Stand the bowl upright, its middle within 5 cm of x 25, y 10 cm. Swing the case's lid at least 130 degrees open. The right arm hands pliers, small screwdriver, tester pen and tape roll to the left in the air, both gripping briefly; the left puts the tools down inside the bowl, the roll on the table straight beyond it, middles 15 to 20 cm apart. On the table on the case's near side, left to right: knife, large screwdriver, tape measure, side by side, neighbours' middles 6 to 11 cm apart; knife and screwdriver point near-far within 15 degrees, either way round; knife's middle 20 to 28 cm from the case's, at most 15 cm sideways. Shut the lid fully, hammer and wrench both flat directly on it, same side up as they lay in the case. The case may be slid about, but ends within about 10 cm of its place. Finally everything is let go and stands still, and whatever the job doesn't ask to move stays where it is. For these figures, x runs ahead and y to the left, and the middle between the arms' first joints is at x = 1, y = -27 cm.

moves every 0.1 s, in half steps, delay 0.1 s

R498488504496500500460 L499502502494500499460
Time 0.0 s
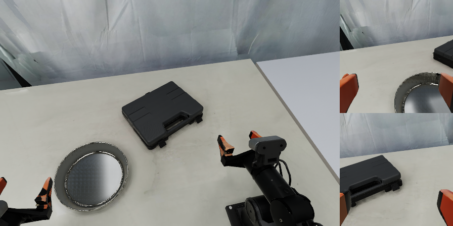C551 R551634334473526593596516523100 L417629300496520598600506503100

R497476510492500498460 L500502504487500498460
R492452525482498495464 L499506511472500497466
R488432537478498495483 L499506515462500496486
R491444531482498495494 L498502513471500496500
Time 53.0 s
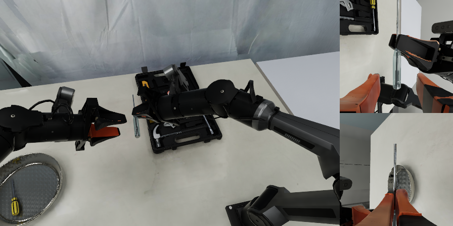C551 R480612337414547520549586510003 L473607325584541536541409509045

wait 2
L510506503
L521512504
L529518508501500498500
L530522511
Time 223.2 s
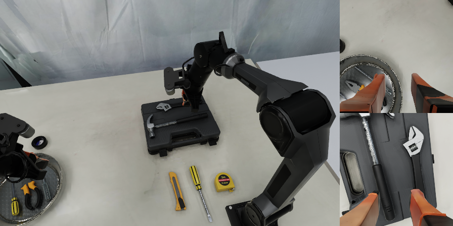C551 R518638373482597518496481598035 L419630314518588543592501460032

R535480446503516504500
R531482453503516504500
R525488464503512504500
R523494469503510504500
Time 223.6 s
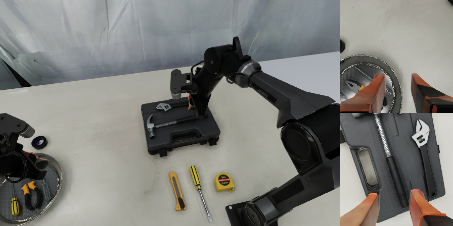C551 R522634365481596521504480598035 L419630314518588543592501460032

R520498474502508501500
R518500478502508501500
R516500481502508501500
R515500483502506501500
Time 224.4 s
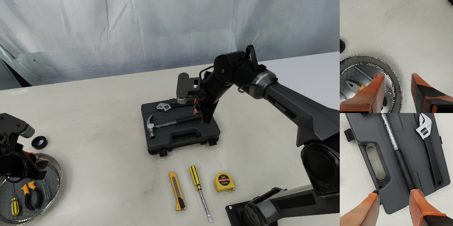C551 R526632359481595524512477597035 L419630314518588543592501460032

R507506495
R507506495
R507506495
R506506496
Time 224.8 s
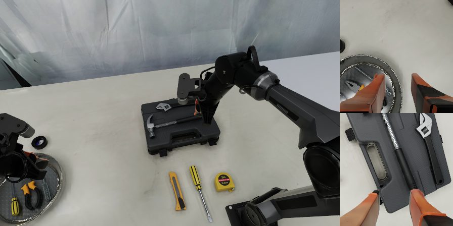C551 R526632358481595525512477597035 L419630314518588543592501460032

R505504498
R503502499
hold
hold
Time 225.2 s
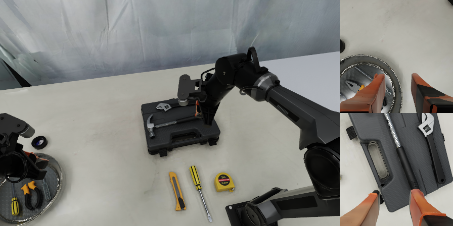C551 R527632358481595524512478597035 L419630314518588543592501460032

hold
hold
hold
hold
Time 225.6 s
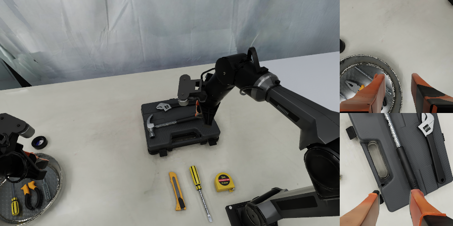C551 R527632357481595524512478597035 L419630314518588543592501460032

hold
hold
hold
hold
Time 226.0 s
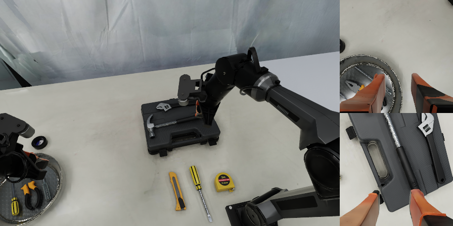C551 R527632358481595524512478597035 L419630314518588543592501460032

hold
hold
hold
hold
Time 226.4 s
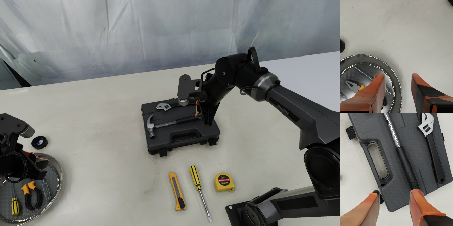C551 R527632358481595524512478597035 L419630314518588543592501460032

done
